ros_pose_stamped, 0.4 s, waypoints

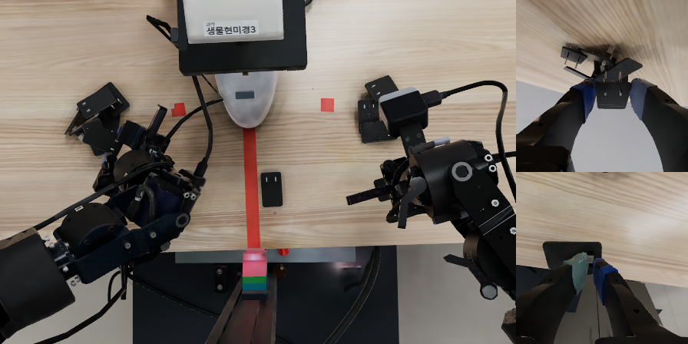R 174 -198 91, 2 -9 -100, 26 -96 9, 5. L 231 185 51, 40 50 -76, -86 48 -13, 29. Camera 154 -29 714, 6 3 -100, -2 -100 -3
right_pose: {position: {x: 0.1741, y: -0.1983, z: 0.0906}, orientation: {x: 0.990, y: 0.132, z: 0.006, w: 0.046}}
right_gripper: {position: 0.0055}
left_pose: {position: {x: 0.2311, y: 0.1853, z: 0.0510}, orientation: {x: -0.494, y: 0.799, z: 0.117, w: 0.322}}
left_gripper: {position: 0.0290}

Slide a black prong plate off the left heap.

right_pose: {position: {x: 0.1743, y: -0.1983, z: 0.0908}, orientation: {x: 0.990, y: 0.133, z: 0.006, w: 0.047}}
right_gripper: {position: 0.0018}
left_pose: {position: {x: 0.2313, y: 0.1833, z: 0.0561}, orientation: {x: -0.495, y: 0.799, z: 0.113, w: 0.322}}
left_gripper: {position: 0.0241}
